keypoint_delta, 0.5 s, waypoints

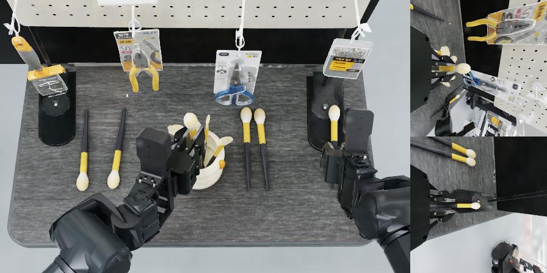R 274 1115 440, 4 77 64, 100 0 -6, 23. L -19 974 416, 40 36 84, 92 -17 -36, 13. Camera 1143, 0 92 39, 100 0 0

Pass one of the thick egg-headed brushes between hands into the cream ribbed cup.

R498509498525500498478500501 L500501500522494491478502509
